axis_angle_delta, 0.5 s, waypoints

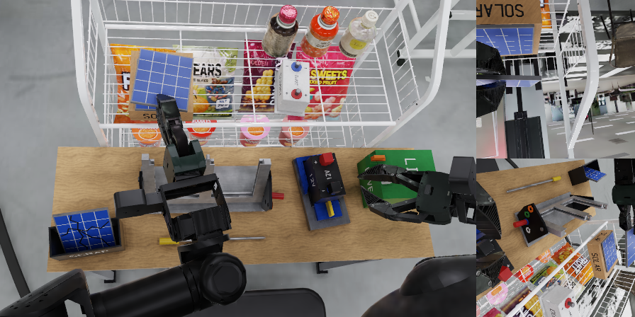R 329 -165 100, 32 72 -62, 91 -42 -1, 30. L 485 228 139, 95 27 -15, 19 -10 98, 6. Camera 133 204 854, 31 -15 -94, -5 -99 14

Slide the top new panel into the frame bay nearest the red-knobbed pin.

right position: 0.0 0.0 0.0; gripper: 3.0
left position: -0.7 -3.1 1.5; rotation: 0.51 -0.04 -0.86 34.9; gripper: 0.0
